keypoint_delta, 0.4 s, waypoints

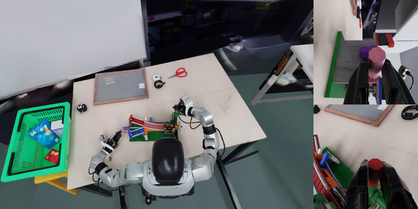R 87 936 536, -69 50 53, 70 25 67, 15. L -243 1023 414, 50 -1 87, 0 -100 -1, 14. Camera 1095, -2 86 51, 100 2 0

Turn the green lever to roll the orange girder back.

R501495517503515486497518477 L500500500500514500500486500
